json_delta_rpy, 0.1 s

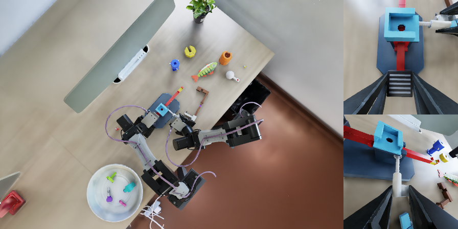R 276 -47 46, 76 -28 -59, -2 -91 40, 31. L 375 73 57, -1 -52 -85, -100 -1 2, 44. Camera 240 50 1176, 7 -7 -100, -75 -66 0

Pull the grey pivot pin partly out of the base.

{"right": {"grip": 0.32}, "left": {"grip": 0.00}}
